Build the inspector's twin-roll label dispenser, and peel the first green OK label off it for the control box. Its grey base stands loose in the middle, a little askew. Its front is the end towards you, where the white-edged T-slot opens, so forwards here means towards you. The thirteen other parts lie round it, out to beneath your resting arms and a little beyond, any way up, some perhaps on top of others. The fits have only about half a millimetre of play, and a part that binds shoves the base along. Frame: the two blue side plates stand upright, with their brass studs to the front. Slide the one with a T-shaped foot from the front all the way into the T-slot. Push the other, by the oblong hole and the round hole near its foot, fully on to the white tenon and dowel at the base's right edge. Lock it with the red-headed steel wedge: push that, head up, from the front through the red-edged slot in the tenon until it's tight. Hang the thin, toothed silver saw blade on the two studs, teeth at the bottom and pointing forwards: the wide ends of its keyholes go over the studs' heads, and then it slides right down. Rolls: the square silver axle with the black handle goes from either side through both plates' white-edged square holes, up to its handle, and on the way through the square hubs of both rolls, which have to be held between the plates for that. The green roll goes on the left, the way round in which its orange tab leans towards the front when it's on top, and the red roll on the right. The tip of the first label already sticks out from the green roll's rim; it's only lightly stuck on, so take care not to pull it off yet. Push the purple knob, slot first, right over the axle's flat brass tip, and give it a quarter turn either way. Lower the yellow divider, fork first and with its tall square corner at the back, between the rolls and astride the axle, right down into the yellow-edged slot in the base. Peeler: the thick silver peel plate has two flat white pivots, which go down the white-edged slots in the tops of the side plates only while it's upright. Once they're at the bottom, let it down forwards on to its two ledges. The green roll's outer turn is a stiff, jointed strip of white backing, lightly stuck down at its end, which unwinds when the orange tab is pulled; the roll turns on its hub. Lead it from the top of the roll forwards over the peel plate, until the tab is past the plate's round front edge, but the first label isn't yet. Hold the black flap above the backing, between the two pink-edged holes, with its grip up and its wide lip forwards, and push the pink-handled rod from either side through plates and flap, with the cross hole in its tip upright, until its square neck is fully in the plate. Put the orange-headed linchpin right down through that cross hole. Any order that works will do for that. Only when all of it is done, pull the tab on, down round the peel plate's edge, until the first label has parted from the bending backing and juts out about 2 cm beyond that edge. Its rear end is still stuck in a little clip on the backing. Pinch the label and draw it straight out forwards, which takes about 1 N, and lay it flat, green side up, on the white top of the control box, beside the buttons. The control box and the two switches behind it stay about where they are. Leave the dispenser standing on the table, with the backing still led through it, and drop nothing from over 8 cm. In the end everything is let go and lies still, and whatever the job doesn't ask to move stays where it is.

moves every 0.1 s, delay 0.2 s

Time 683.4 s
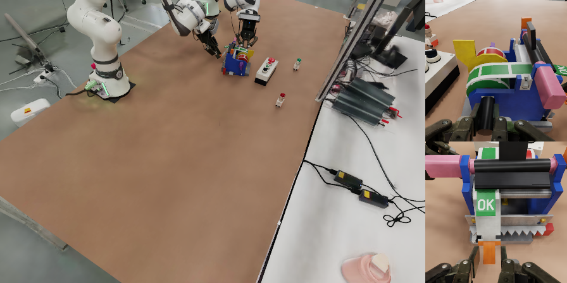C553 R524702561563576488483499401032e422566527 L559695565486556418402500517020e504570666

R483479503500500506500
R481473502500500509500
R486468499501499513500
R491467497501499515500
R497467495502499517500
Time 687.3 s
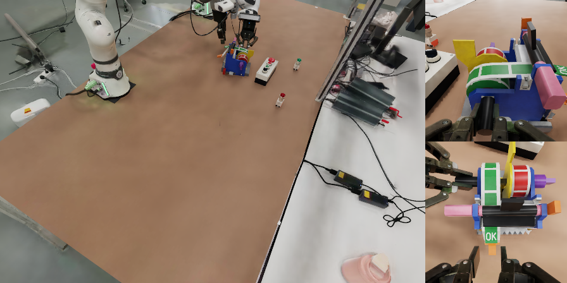C553 R527679560522597492484496401032e422559512 L559695565486556418401500517020e504570666

hold
hold
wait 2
R504505501502499500500
R507509500503499500500
R508509500
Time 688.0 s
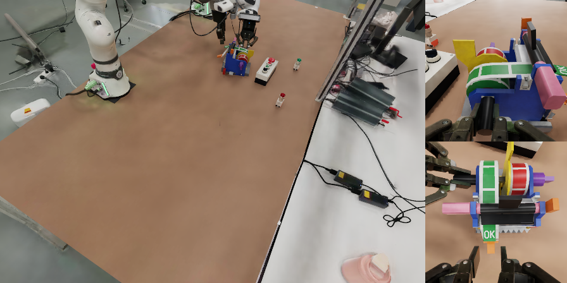C553 R527679560522597493484496401032e422559512 L559695565486556418401500517020e504570666

R509512500
R510514502502500500500
R510515504
R510517505
R511518505
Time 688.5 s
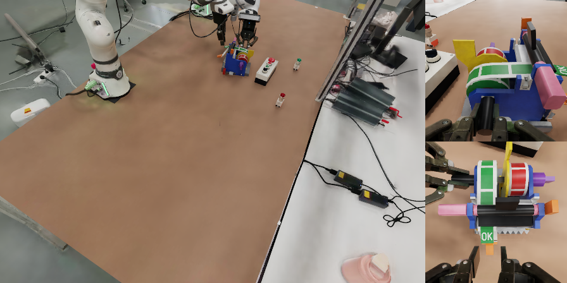C553 R527681559521598495484499401032e423559512 L559695565486556418401500517020e504570666

R510516505
R510515505
R511514505
R510512505
R510511505
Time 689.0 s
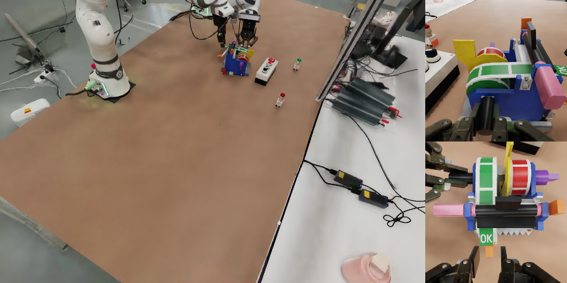C553 R528684559521598495484499401032e424560512 L559695565486556418401500517020e504570666

R510509505
R510509505
R510508505
R510508505
R509508505
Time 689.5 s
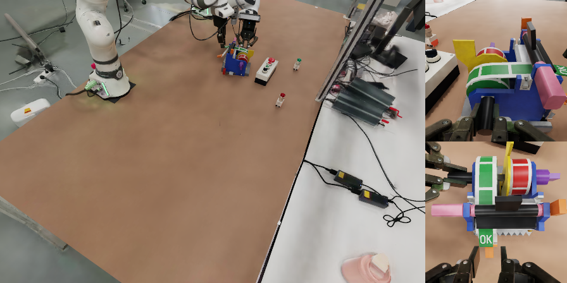C553 R528684559521598496484499401032e425560513 L559695565486556418401500517020e504570666

R508506504
R506503503
R503500502
R501498500
R499497499
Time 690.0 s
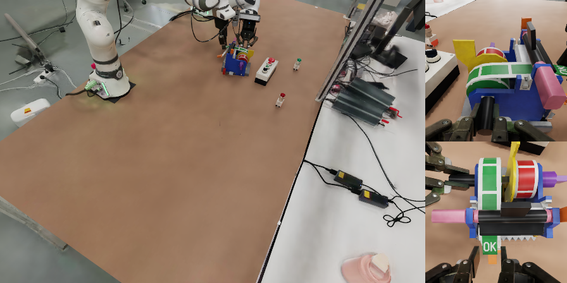C553 R531687560522598496484499401032e427562514 L559695565486556418401500517020e504570666

R498498499
R497498498
R497498499
R497499499
R497499499
R497498498
R497499498
R497499498500500500468
R497498498500500500468
R497499498500500500469
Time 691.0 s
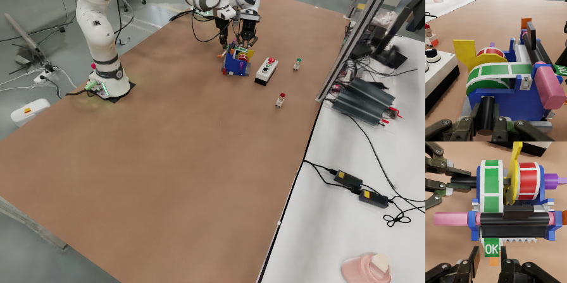C553 R531686560522598496484499401031e427562514 L559695565486556418401500517020e504570666

R497499499500500500481
R497499499500500500481
R497499499500500500481
R498499499
hold
hold
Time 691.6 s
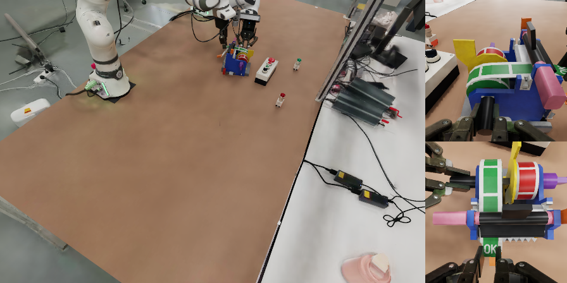C553 R531686560522598496484499401019e427562514 L559695565486556418402500517020e504570666

hold
R497501500
R495502501
R492502501
R492502501
R493502502
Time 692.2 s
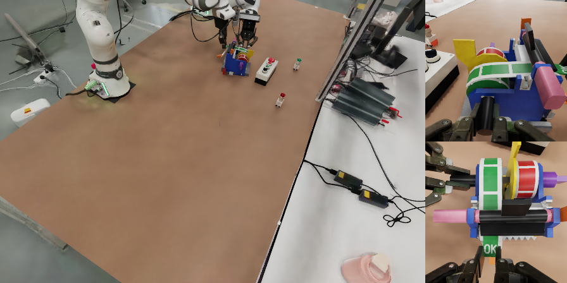C553 R529686560521598496485499401019e426561513 L559695565486556418402500517020e504570666

R494501502
R495502502
R495502503
R495501504
R495501505
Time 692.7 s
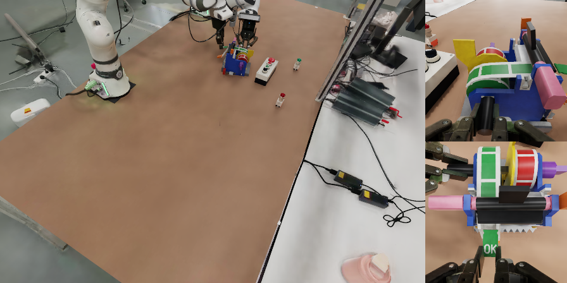C553 R525687560520598496485499401019e425560513 L559695565486556418402500517020e504570666

R496501505
R496500505
R499500505
R501499505500502498490
R504499504500502497490
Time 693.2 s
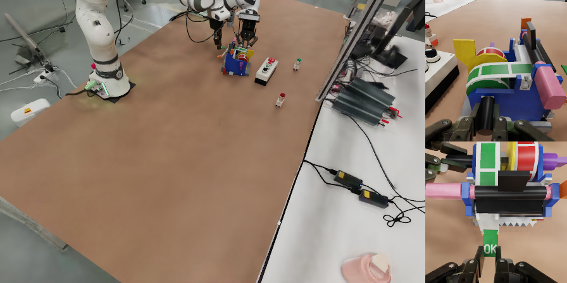C553 R522688560520598496486499401019e424560513 L559695565486556418402500517020e504570666

R505499504500502497490
R505499504500502497490
R505499504500502498490
R504499503
R504499501
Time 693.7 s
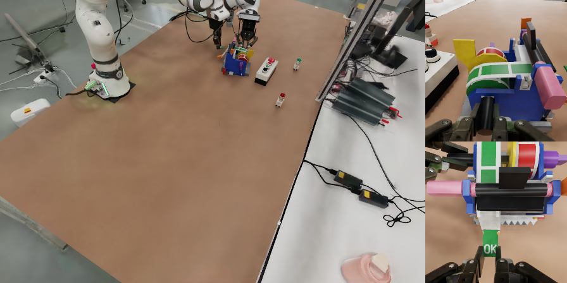C553 R522688561520598497485500401019e423560513 L559695565486556418402500517020e504570666

R504500500
R504500499
R504500499
R503500499
R503500500
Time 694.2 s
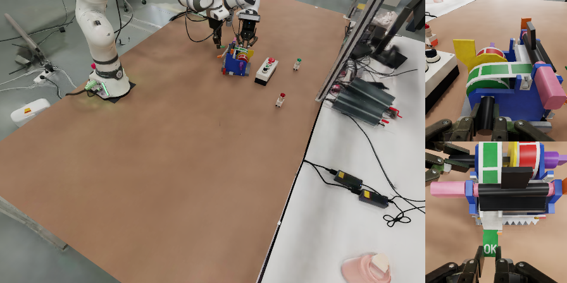C553 R522688561521598497485500401019e423560513 L559695565486556418402500517020e504570666

R502500501
R502501501
hold
R501502500
R501502500
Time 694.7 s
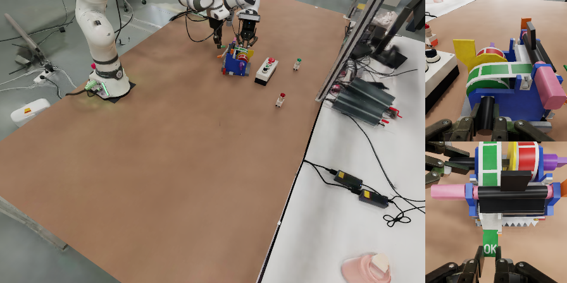C553 R523687561522598497485500401019e423560513 L559695565486556418402500517020e504570666

R501502500
R501502500
R501502500
R501502500
R501491500 L500500500500500500520
R501480499 L500500500500500500520
R506467495499495501490 L500500500500500500520
R509457490499492502490 L501499500500500500512
R510454487499490502490 L505496498
R512452483499487503490 L506495498
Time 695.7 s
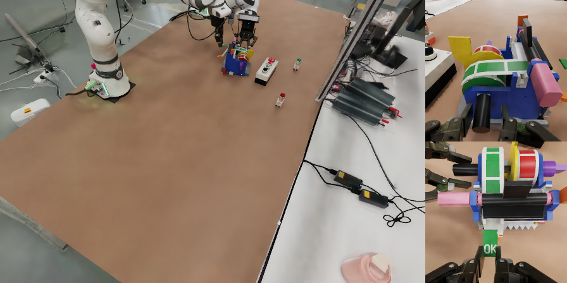C553 R526683561522597495487498401019e423559512 L558696566485557419402499518040e504570666

R513454482500485504490 L506495497
R514456483501484505490 L505495497
R509466489502487505490 L504495497
R512470489502485505490 L503492504
R515472488501482506490 L503490511
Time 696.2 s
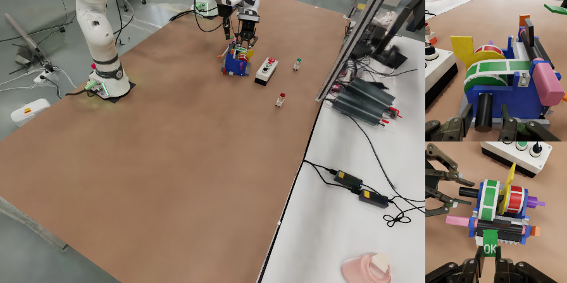C553 R535666553520598494505493400019e422557508 L559695565486556418401500517040e505570667

R515475489501482506490 L502489515
R522481486502479506490 L500486524
R529488485502477507490 L498483531
R524496491503482506490 L495485528
R528501491503480506490 L494484529
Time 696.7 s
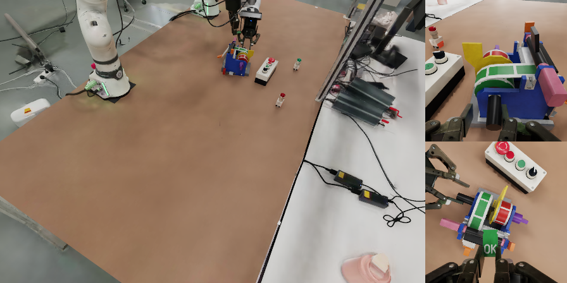C553 R542657546517598495526491404019e424558506 L563692569487556418401501516040e506567670

R531503490503478507490 L492484529
R524503495503482506490 L492489523
R529502492504480506490 L492490522
R532501490504478506490 L492491521
R525500495505482505490 L492494517502502500500
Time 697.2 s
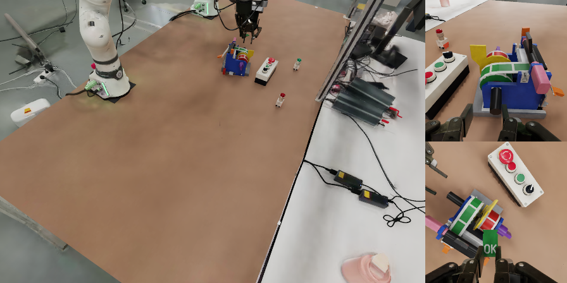C553 R552658538513599495548490413019e433564506 L564686576487555418401500515040e509561677

R528507493505481505490 L492494516502502500500
R530514492506479505490 L492494514502502501500
R525514495506481505490 L492495512502502501500
R526521494506483505490 L492497510
R526527494506483505490 L492498507
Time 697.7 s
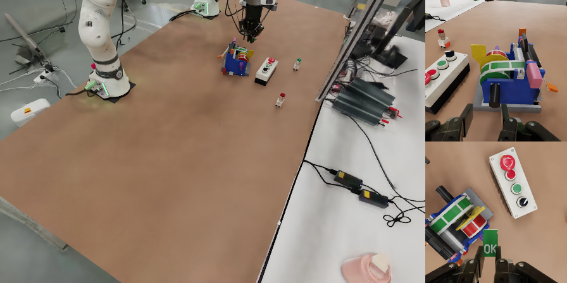C553 R562661531508600496568492427019e442571505 L564684581487556418401501516040e510558681

R526530495507482504490 L492499506
R526534495507483504490 L493500505
R526537494507484504490 L493500505
R521531497507487503490 L494500504
R520528498507488503490 L496499503
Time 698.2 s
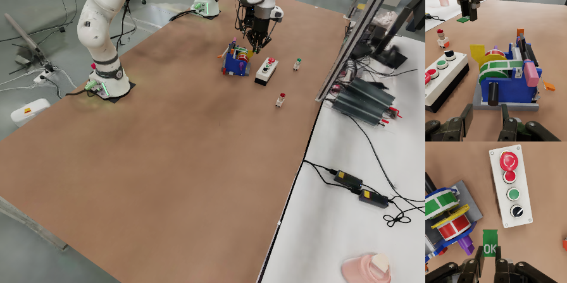C553 R571673526504600497581495442019e452582503 L563684582487556419401501517040e510557683

R517523499507489502490 L498499501
R515519500507490502490
R512516501507492502490
R509514502507494502490
R507511503506496501490
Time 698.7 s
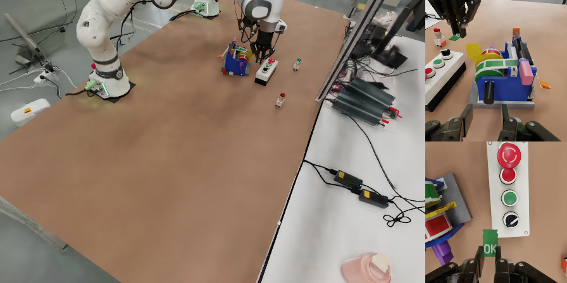C553 R576685523502600499588498452019e459593502 L562683583486557419402500517040e510557684

R505508504506497501490
R503505504506497501490
R503504504506497501490
R503504504506497500490
R502505504506498500490
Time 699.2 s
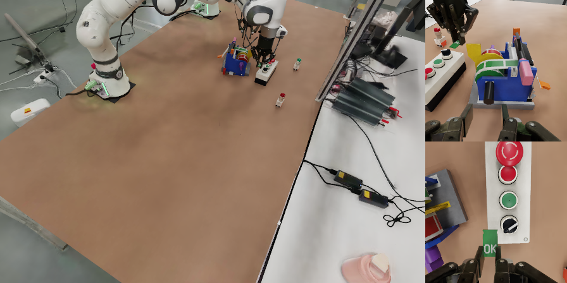C553 R577690523501600499589499454019e461598502 L562683583486557419401499517040e510557684

R502504504506498500490
R503502504506498500490
R504500504506498499490
R504499504506498499490
R504498504506498499490
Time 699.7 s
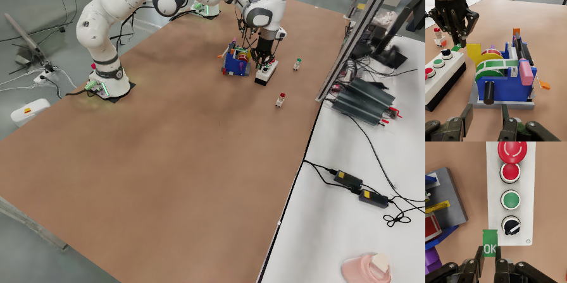C553 R577692523500600499589499455019e462599502 L562683583486557419401499517040e510557684

R504498504506498499490
R503498503506499500490
R502499503504500500490
R501500503
R501500504
